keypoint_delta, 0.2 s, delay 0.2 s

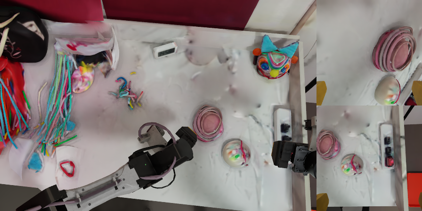R 347 754 108, 5 90 44, 99 0 -11, 94. L 65 968 154, 39 80 45, 56 -60 57, 93. Camera 1061, 0 96 28, 100 0 0

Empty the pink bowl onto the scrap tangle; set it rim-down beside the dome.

R500500500 L498456500505476512516498511
